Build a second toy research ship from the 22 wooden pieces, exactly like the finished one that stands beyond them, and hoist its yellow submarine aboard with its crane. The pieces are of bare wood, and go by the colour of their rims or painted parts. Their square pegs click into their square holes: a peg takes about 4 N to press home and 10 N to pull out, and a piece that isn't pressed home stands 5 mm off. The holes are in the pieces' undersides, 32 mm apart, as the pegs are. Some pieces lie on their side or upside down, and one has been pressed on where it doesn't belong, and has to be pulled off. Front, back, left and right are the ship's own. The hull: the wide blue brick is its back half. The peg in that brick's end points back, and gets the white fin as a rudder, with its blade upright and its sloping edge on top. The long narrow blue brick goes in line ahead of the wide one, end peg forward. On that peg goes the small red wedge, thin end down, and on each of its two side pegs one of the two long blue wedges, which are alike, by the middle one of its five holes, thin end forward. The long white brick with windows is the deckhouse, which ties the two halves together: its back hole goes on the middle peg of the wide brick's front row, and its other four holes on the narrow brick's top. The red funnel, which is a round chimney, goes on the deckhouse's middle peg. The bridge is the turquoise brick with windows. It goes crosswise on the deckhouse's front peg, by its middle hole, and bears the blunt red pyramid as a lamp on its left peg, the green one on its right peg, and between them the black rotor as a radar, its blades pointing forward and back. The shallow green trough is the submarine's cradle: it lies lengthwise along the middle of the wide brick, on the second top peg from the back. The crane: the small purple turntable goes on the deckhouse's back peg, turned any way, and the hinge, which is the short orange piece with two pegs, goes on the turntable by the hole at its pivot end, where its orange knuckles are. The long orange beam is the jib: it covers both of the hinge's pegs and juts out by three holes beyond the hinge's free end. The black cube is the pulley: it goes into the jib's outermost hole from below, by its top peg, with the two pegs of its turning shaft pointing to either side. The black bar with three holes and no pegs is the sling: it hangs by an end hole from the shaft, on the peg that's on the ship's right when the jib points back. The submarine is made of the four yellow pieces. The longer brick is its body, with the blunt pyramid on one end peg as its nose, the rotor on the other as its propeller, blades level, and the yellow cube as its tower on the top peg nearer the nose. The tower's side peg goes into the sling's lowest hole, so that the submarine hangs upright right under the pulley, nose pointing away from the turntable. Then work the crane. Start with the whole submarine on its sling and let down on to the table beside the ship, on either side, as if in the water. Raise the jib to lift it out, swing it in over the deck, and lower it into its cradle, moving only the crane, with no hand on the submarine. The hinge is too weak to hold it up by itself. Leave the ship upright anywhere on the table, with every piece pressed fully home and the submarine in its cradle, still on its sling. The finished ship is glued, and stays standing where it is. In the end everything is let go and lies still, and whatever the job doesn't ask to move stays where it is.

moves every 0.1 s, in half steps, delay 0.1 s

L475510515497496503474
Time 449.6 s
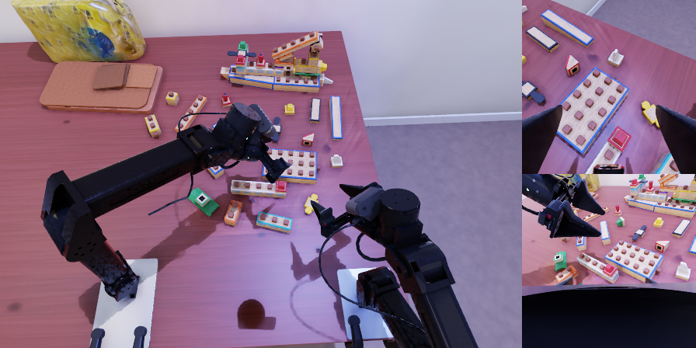C562 R537665325444547568418481446088 L512669354565568533449507586088

L450518529494490508474
L453518526494490508486
L453516524494492508500
L445518528494492510500
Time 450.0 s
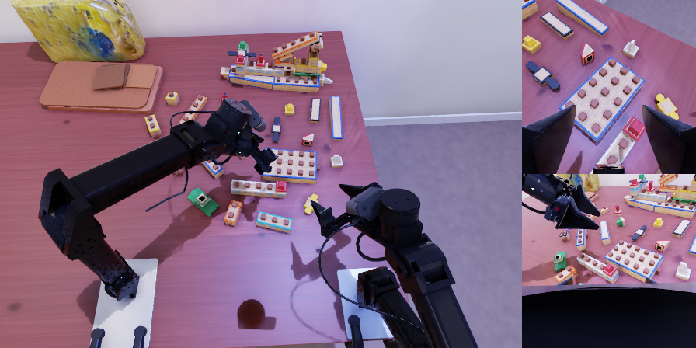C562 R537665325444547568418481446088 L504672359561572534444509582063

L433524536492488510500
L454518522494492508500
L456520521492494508500
L449524527492492510500
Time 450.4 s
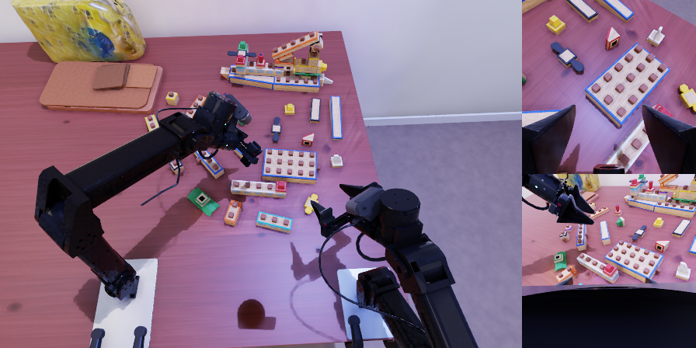C562 R537665325444547568418481446088 L494675365554576535437509577063

L435524537490488511500
L457514525494494508500
L457514525496494507500
L449518527494492508500
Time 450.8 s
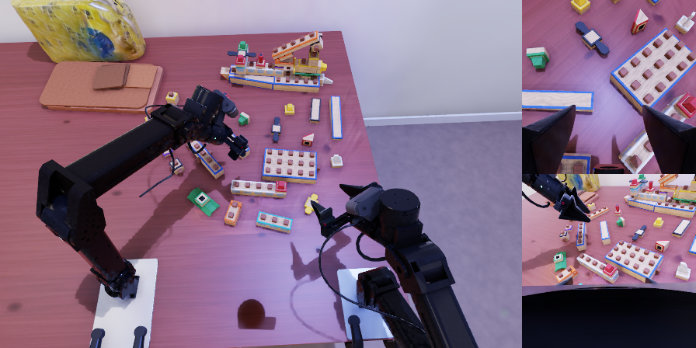C562 R537665325444547568418481446088 L484679371547581535432509572063

L435524537492488510500
L455516526494492508500
L456516523494494510500
L448518530492492510500
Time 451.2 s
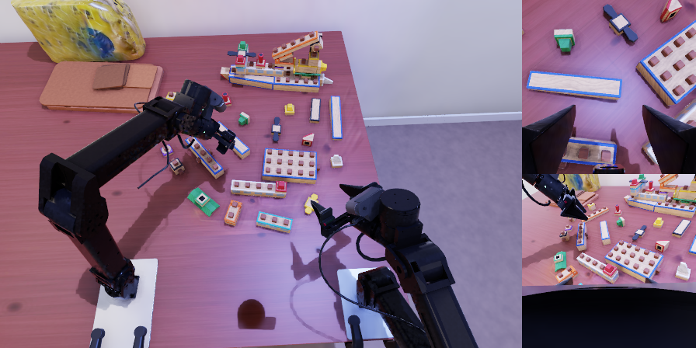C562 R537665325444547568418481446088 L475683376541585534426509567063

L433524538490488511500
L451518525494492508500
L454516522494492508500
L448516530492492510500
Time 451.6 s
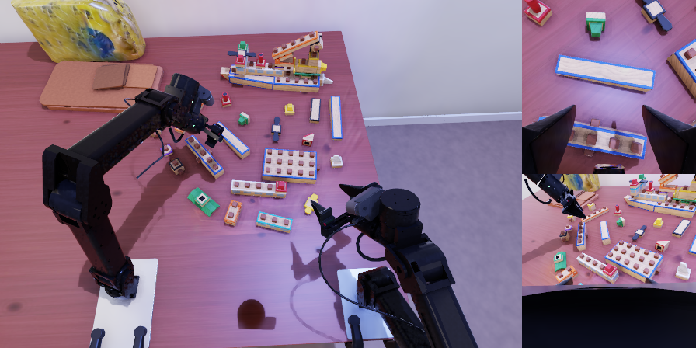C562 R537665325444547568418481446088 L464686382534588533421508561063

L433524536491488513500
L452518522494492510500
L456516521494494508500
L448518530492492508500
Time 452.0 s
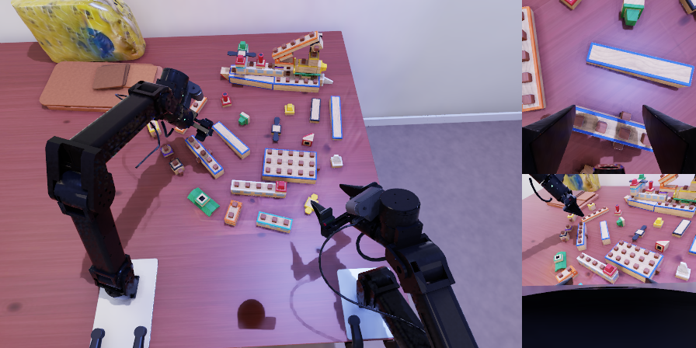C562 R537665325444547568418481446088 L455690388527591531417506556063

L430524534490488511500
L452518521492492508500
L455516520492492508500
L454518524492492508500
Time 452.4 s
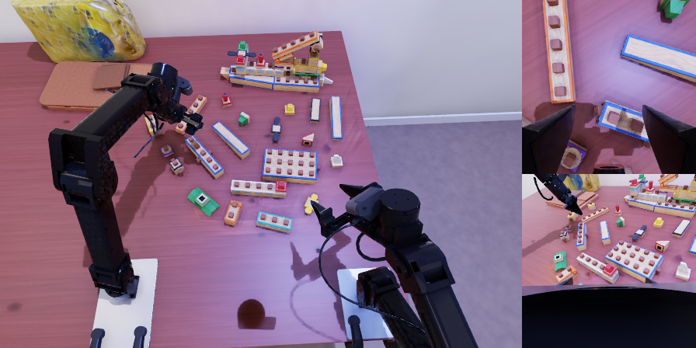C562 R537665325444547568418481446088 L445693394520594529413504549063

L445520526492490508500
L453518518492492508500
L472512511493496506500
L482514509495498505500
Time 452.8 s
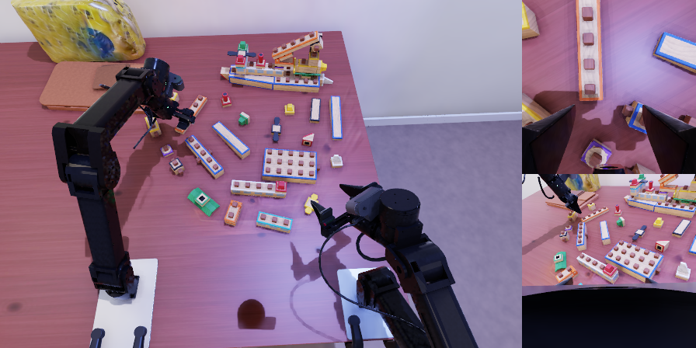C562 R537665325444547568418481446088 L436696399514596526410501543063

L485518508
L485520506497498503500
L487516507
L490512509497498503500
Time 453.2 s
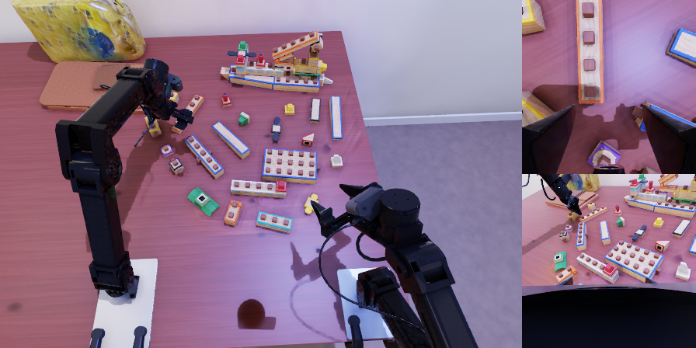C562 R537665325444547568418481446088 L434699400512596525409501542063

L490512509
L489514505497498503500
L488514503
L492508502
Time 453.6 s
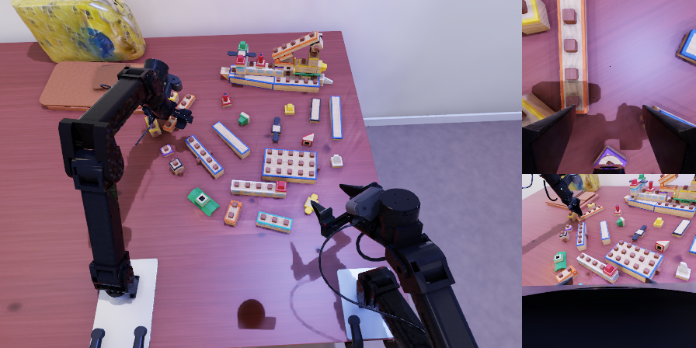C562 R537665325444547568418481446088 L433701401511597524409500541063

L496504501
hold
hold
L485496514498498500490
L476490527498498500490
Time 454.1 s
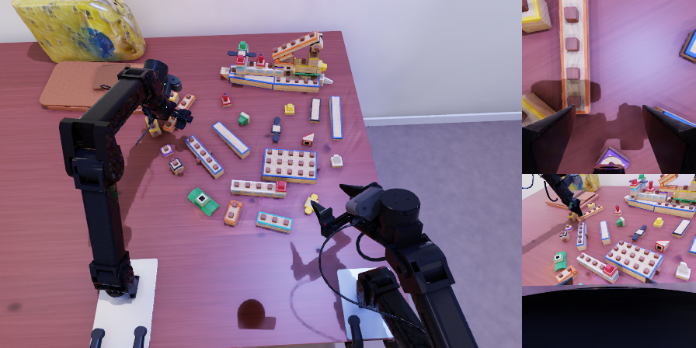C562 R537665325444547568418481446088 L432701403511596524409500541058

L473490523498500500495
L481494513
L490504511
L494510510
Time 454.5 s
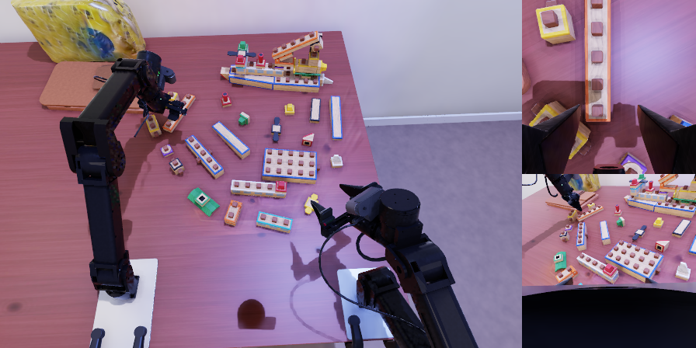C562 R537665325444547568418481446088 L428699408510596525408499540053

L496512507
L496510507
L496508507
L496510507
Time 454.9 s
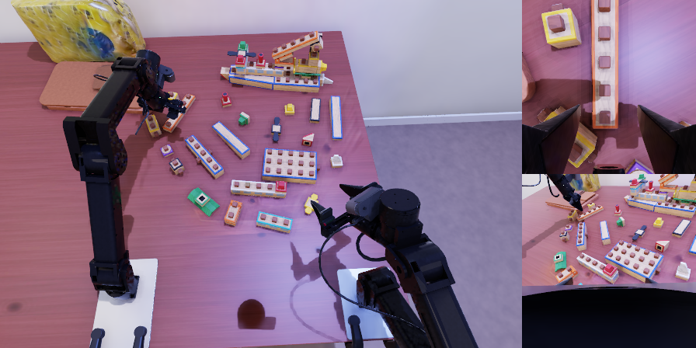C562 R537665325444547568418481446088 L426701410510597524408499540053

L497510505
L500506502
L501504498
L503502497
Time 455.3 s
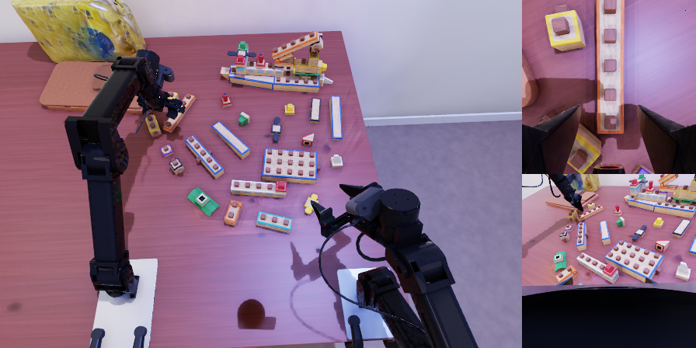C562 R537665325444547568418481446088 L426702411510597524408499540053

L503502497
L503502497
L501502498
L501502498
hold
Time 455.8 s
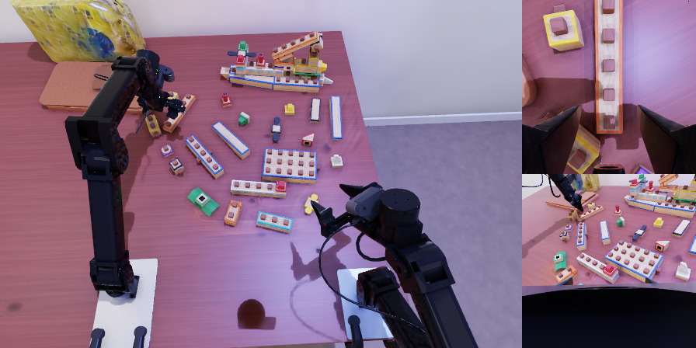C562 R537665325444547568418481446088 L426702411510597523409500541053

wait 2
L503518503
L504532507
L504534509
L506530507
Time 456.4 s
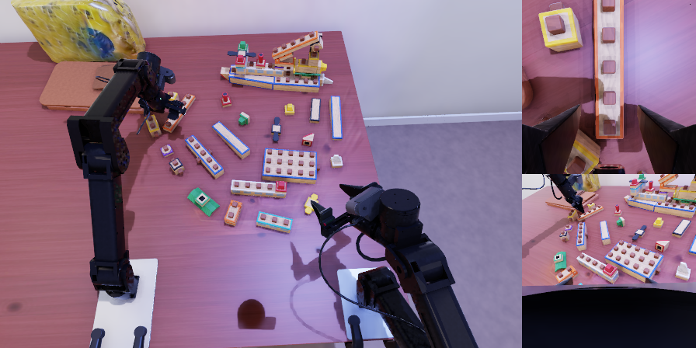C562 R537665325444547568418481446088 L426706412510597523409500541053

L506524507
L505522505
L505520505
L503516503
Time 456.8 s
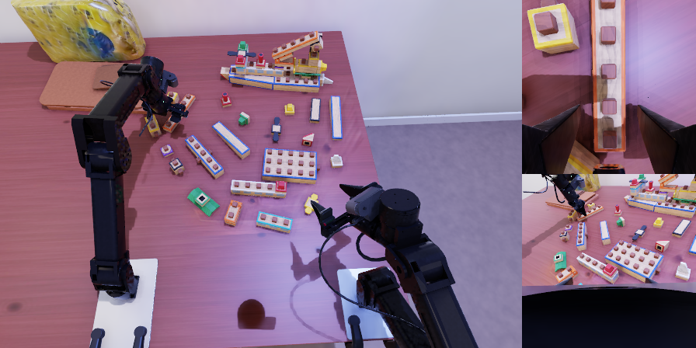C562 R537665325444547568418481446088 L427710413511597523409500541053

L503516503
L503516503
L503518503
L504512501
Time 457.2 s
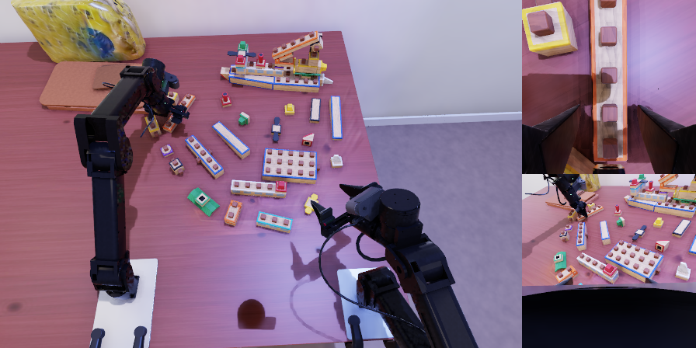C562 R537665325444547568418481446088 L427712414511597523409500541053

L504506499
L502502500500498500460
L502502500498498500460
L502502500498498500462
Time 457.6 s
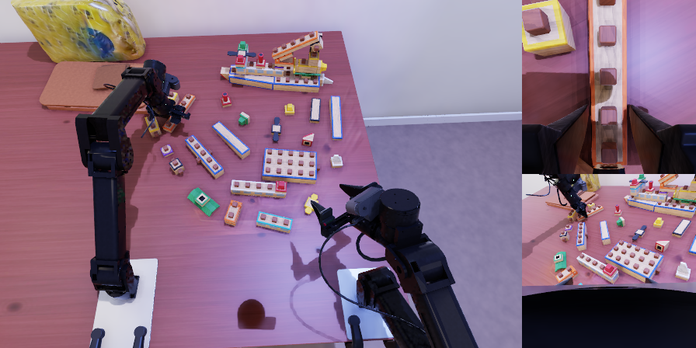C562 R537665325444547568418481446088 L427713414511597523409500541031

L502502500500498500470
L500502500500498500470
L500502498500498500470
hold
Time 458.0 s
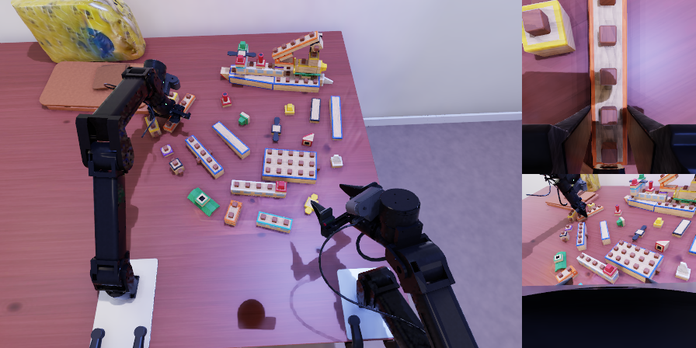C562 R537665325444547568418481446088 L427713414511597523408500540031

hold
hold
hold
L500474498
L500448498
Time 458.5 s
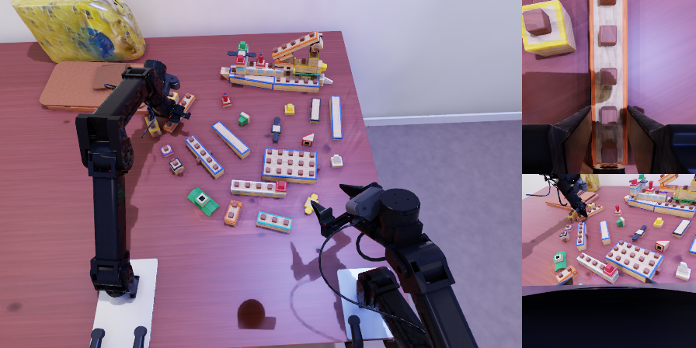C562 R537665325444547568418481446088 L427713413510597522408501540031

L498430500502492500490
L498428500502484500490
L499442494502472500490
L500458492502462500490
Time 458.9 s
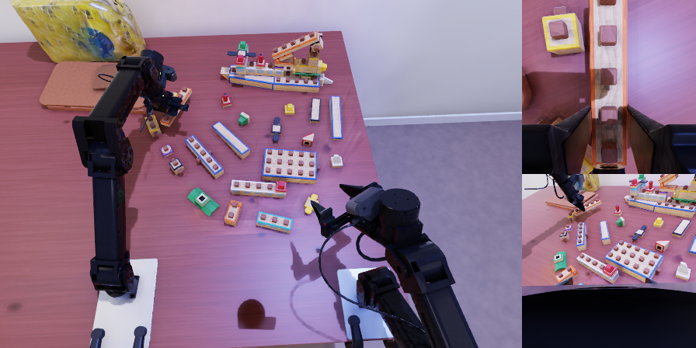C562 R537665325444547568418481446088 L427702413508597523405501531031

L499470488502458500490
L497476486502456500490
L496476484504454501490
L496478484506454500490
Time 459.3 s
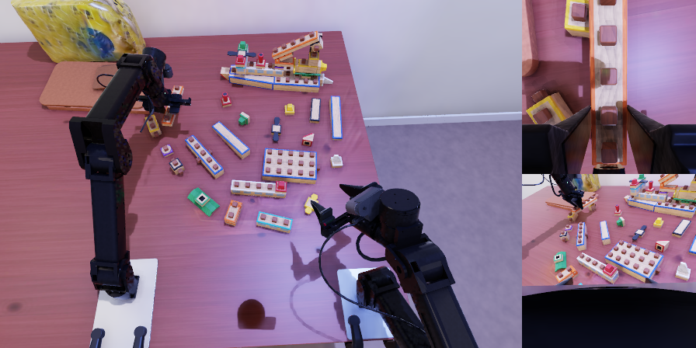C562 R537665325444547568418481446088 L428700409503597523400501508031

L498480482506456500490
L497484480506456500490
L497484478504454501490
L497484478504454501490
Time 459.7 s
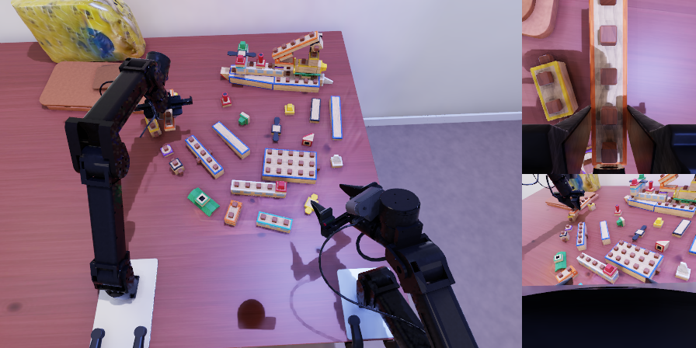C562 R537665325444547568418481446088 L428699403495597522403500477031

L496486476504454501490
L494486475505454503490
L494486475505454503490
L494484475505454503490
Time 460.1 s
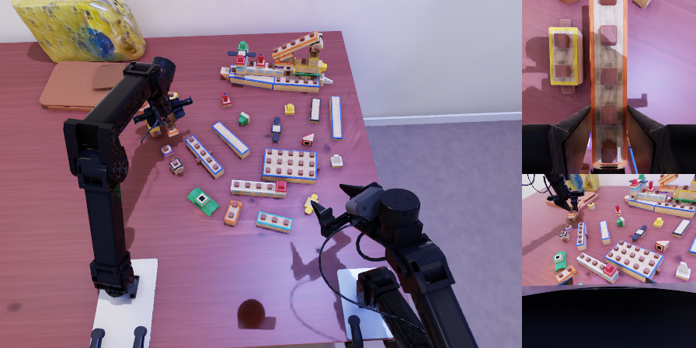C562 R537665325444547568418481446088 L428698398488597520413500451031

L493486473505454503490
L493486471503454503490
L493486471503454503490
L493486471503454503490
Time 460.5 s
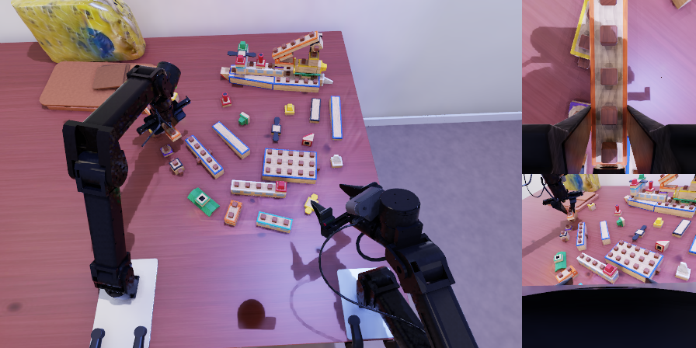C562 R537665325444547568418481446088 L429698392483597516430499428031

L492488469503454503490
L492488469503454503490
L492486469503454503490
L492486469503454505490
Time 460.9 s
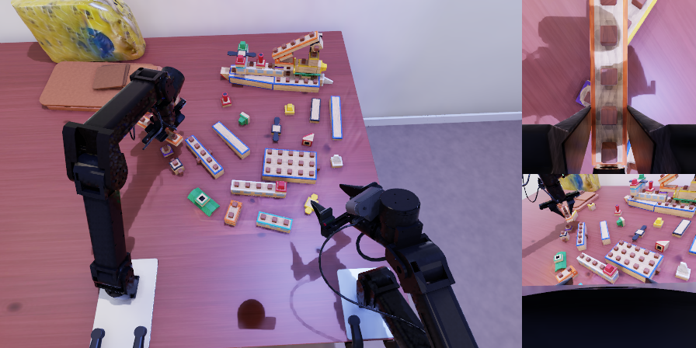C562 R537665325444547568418481446088 L429698386480597511453500412031

L492486467501454506490
L490488468501454506490
L490488468501456504490
L491488465501456504490
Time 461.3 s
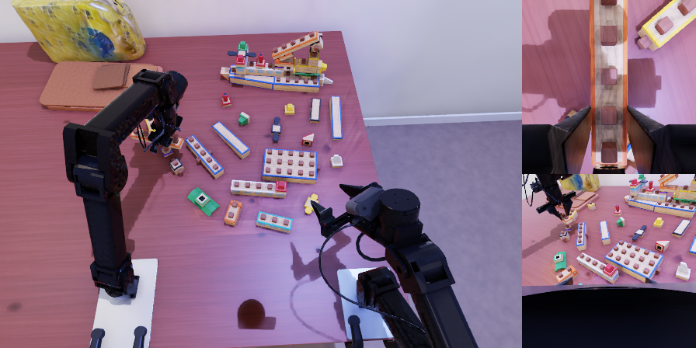C562 R537665325444547568418481446088 L429697380477597504480499402031

L493488465501456504490
L495488464501456504490
L495488464501454504490
L495488464500454502490
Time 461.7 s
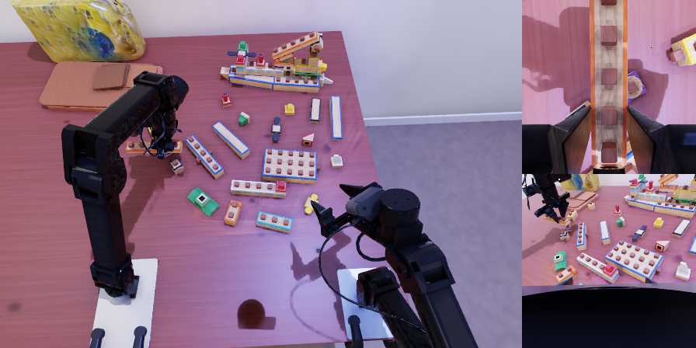C562 R537665325444547568418481446088 L429697375475597498508500400031

L495488462499456502490
L495488462499456502490
L496490462499456502490
L496490462499456502490
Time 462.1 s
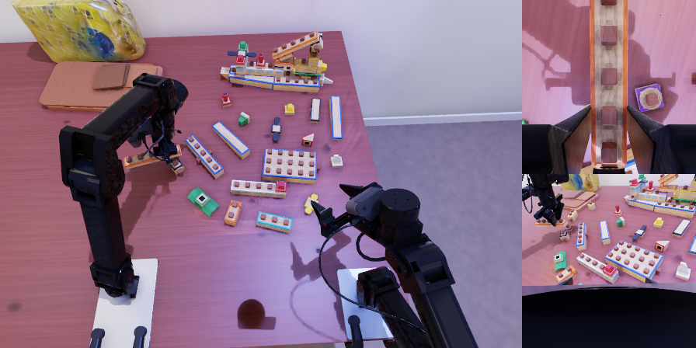C562 R537665325444547568418481446088 L429697369477597491536499407031

L496494466499456502490
L495498472499456502490
L496504483499472502490
L493506489499486502490
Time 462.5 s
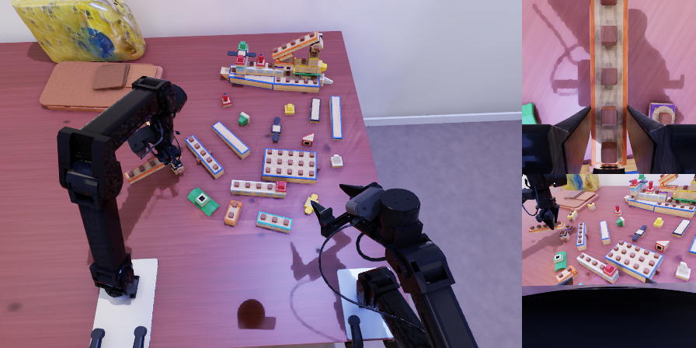C562 R537665325444547568418481446088 L430698364480597485558499418031

L494508493
L495508495499496502490
L493510496
L492508494
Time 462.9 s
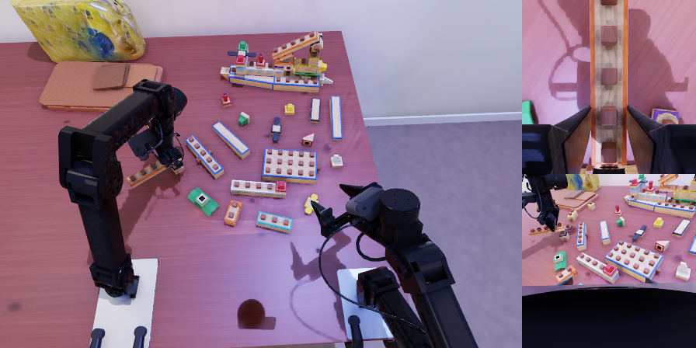C562 R537665325444547568418481446088 L430700364480597485560500420031

L494502493
L495496495
L495494495
L495494495
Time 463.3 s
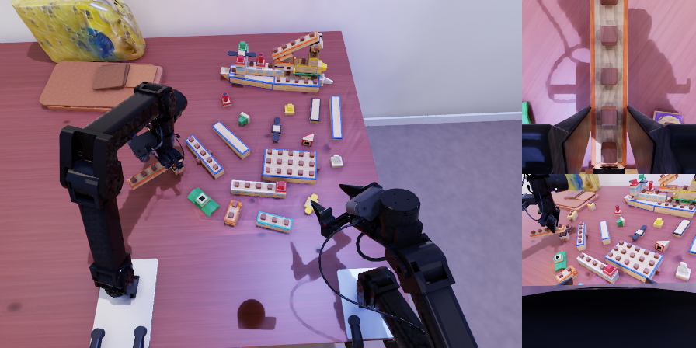C562 R537665325444547568418481446088 L430701364480597485560500420031

L495494495
L495494495
L495496497
L496496501
L496496501
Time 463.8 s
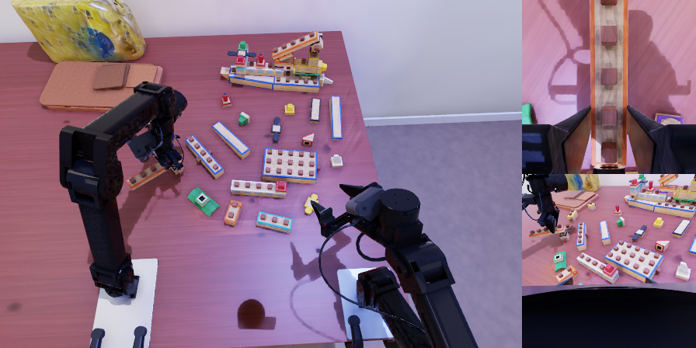C562 R537665325444547568418481446088 L429701363479596483560499420031

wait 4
L500502500
L502504500
L500506500
L500508500
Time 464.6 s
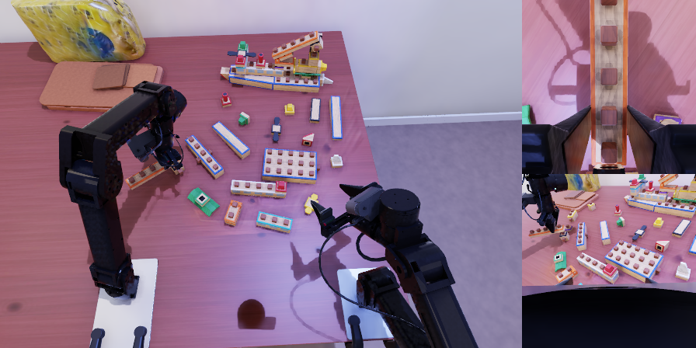C562 R537665325444547568418481446088 L429701363479596483560499420031

L500510502
L502510501
L502512501
L500514500
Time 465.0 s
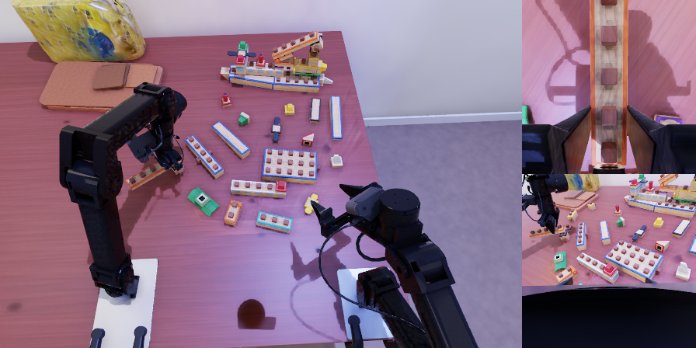C562 R537665325444547568418481446088 L429702363479596484560500420031

L500518500
L502520500
L502528500498500499490
L501534498
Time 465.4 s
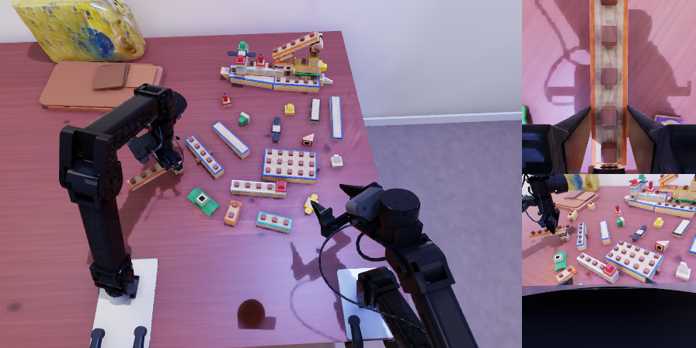C562 R537665325444547568418481446088 L429702363479597484560500420031

L501538498
L503538497496498499490
L504530499
L504518499
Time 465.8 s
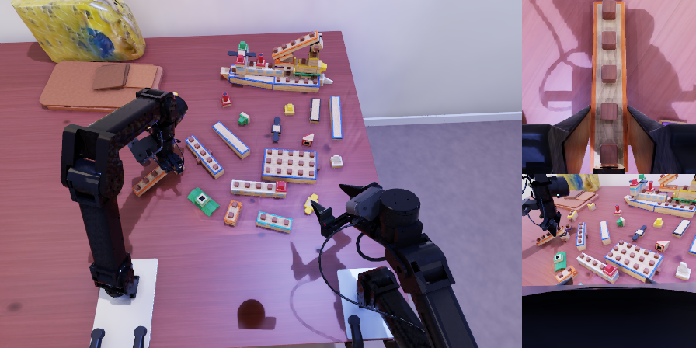C562 R537665325444547568418481446088 L429705363479596483560499420031

L504512501
L503504503500498498490
L503500503
L503496503502498500490
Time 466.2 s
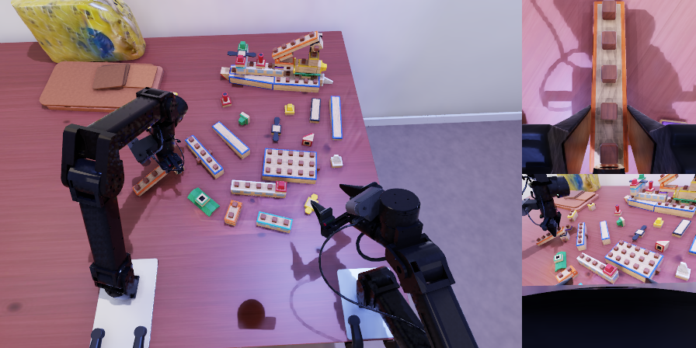C562 R537665325444547568418481446088 L429705363479596483560499420031

hold
hold
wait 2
R480516501501492496500 L500476500
R457530503500482492500 L498452499
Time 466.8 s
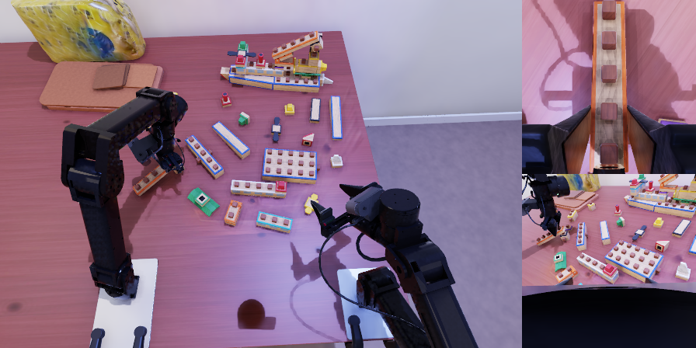C562 R536666324443547567419482444088 L429704363479596484560500420031

R446540507499478488500 L489444488505508497490
R442540508501476487500 L478450477509516496490
R451534508503480489500 L476462477509518496490
R449534509503478489500 L471470476513520495490
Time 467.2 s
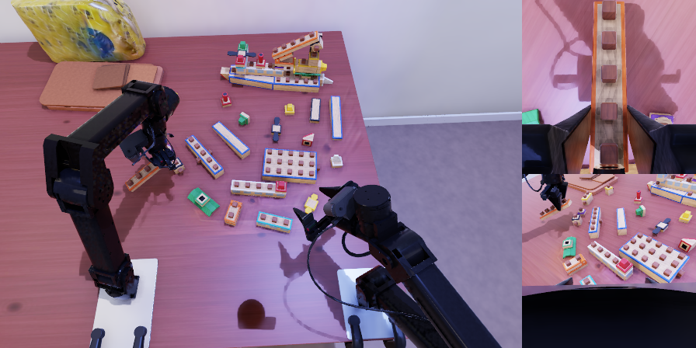C562 R525675325437553556428486432088 L426693360481598491555503417031

R443536510503476489500 L464472470515522494490
R448534507503478489500 L466474471515520494490
R448534507504478491500 L466474473515522494490
R442538508503476489500 L465472470516524492490
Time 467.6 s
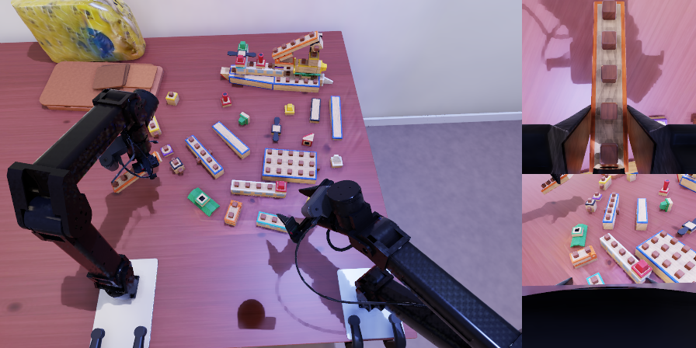C562 R515682326433558546438492422088 L419687354484599502545509411031

R448534505502476491500 L468474473515522492490
R446530505504476491500 L470474472515524492490
R437532506504472491500 L468472471516524492490
R444530506502476491500 L469472475517522494490
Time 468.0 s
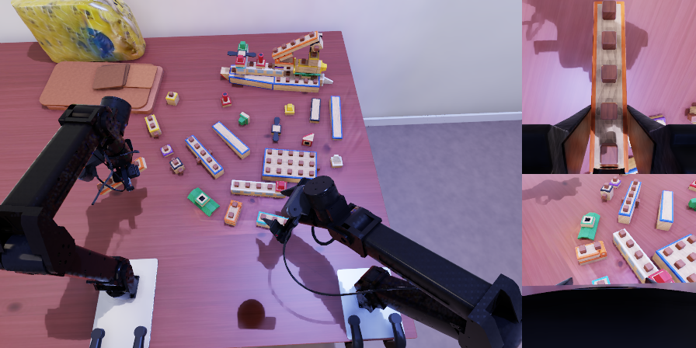C562 R504691327432564535451496413088 L412681347490599513535516408031

R448530505502476493500 L477480481513520495490
R448528505502476493500 L484486485511518495490
R453528502502478493500 L487486491509514496490
R463520501501482496500 L490488494507512496490
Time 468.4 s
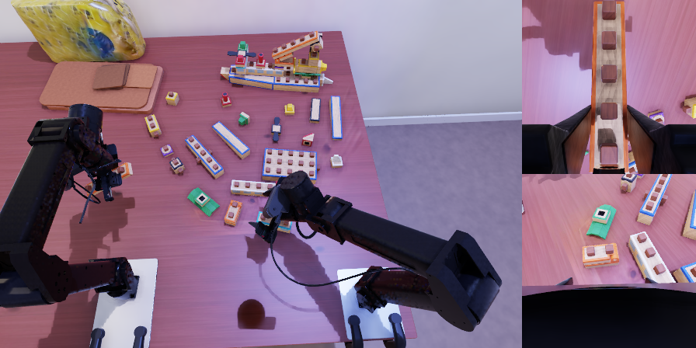C562 R495697328432569526463499407088 L408677342495598520527521406031

R471518501501488496500 L496496499506508499490
R476516502500492498500 L499500502504504499490
R480514503500494498500 L500500506
R484512504500494498500 L500500508
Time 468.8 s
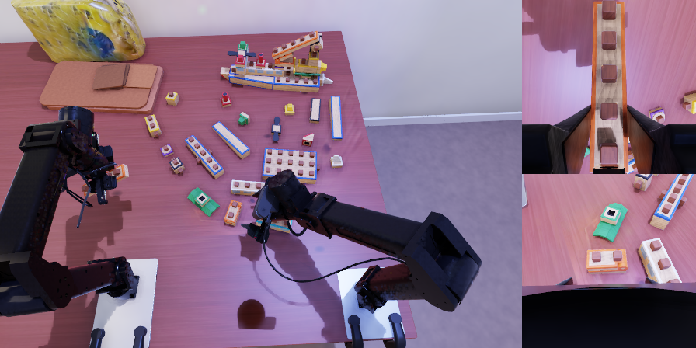C562 R491700328432570522469499405088 L407677341496598521525521406031

R486510501 L500500508
R485510500500494500500 L500500508
R485510500 L500500506
R485510500500494500500 L501500504
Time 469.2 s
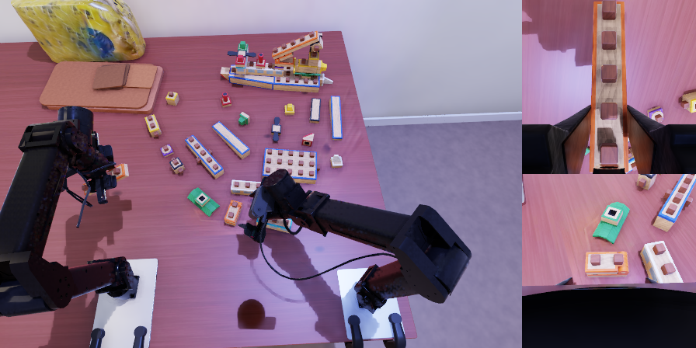C562 R489702329432571521471500404088 L407677342496597522525522406031

R490506501
R494502500
hold
R497502497
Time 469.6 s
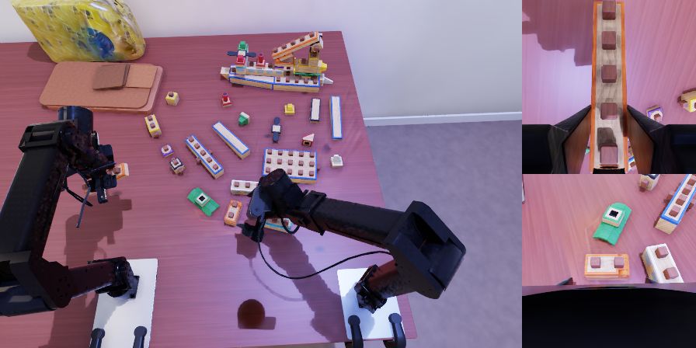C562 R488702329432571520472500404088 L407677342496597522525522406031

hold
hold
hold
hold
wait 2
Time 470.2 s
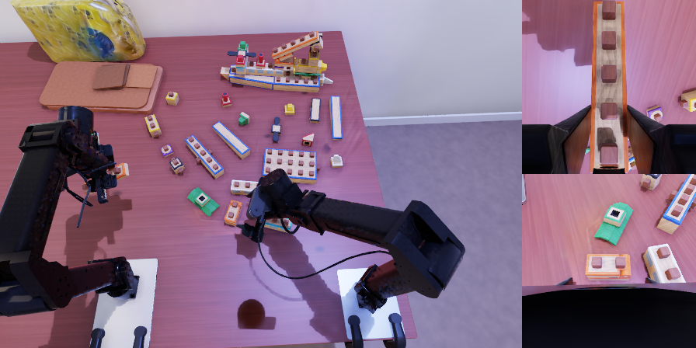C562 R487703329432571519473500404088 L407677342497597522525522406031

R489514505
R479524507
R481520507
R484514508
R484514510
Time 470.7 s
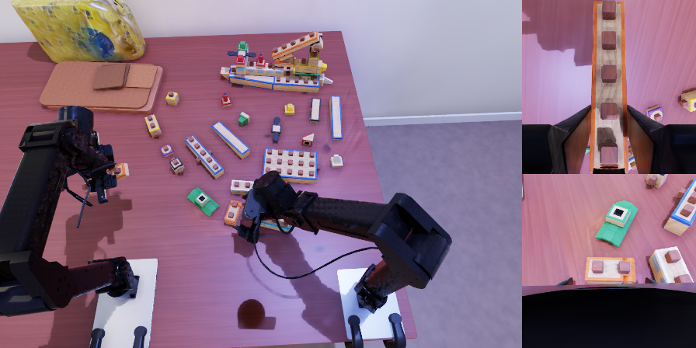C562 R483706329431571518474500403088 L407677342497597522525522406031

R488514509
R489512507
R491510506
R493510506
